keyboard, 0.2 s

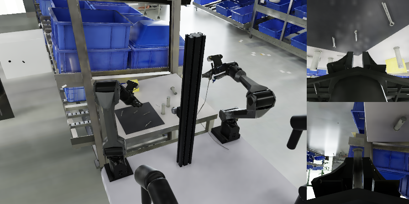R 323 681 1263, -18 60 78, -97 4 -25, 13. L -101 818 1182, 39 76 51, -80 0 60, 19. Camera 870, 0 56 83, 100 0 0

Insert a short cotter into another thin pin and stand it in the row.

R> x13 L> w1
